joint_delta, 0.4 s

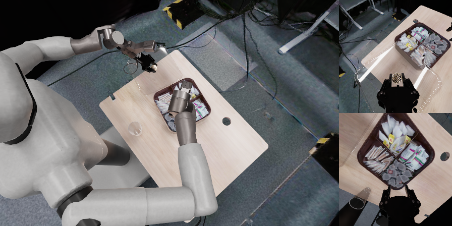R joints 69 37 -91 -93 128 60 -56, 398 -123 130, 5 4 -100, 53 -84 -1, 50. L joints -19 45 34 -94 -23 42 -32, 479 179 124, 42 -49 -76, -76 -65 0, 33. Camera 215 -285 1020, 18 23 -96, 78 -63 0

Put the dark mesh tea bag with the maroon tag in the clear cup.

R522435459565509499518499 L514536487535495448473467
